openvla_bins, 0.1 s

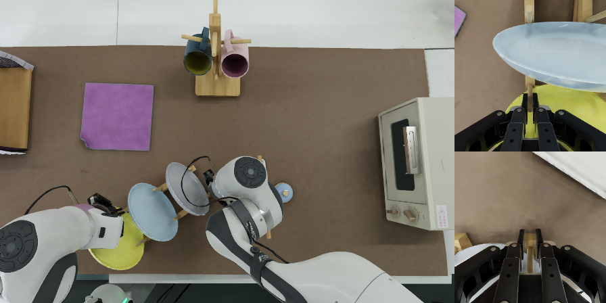R -47 135 836, -26 27 93, 56 82 -8, 18. L -305 173 710, 2 10 99, 56 82 -10, 9. Camera 875, 1 -11 -99

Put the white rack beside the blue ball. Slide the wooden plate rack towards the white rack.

128 128 128 128 129 129 105 128 128 128 128 127 127 99
